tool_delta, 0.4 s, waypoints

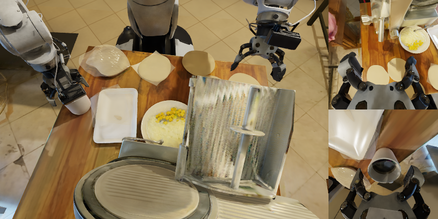R -321 585 353, 10 99 -14, -82 0 -57, 119. L 266 476 350, -22 57 -79, -96 0 27, 120. Camera 664, 0 89 45, 100 0 0

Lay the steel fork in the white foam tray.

R528489454496501490496
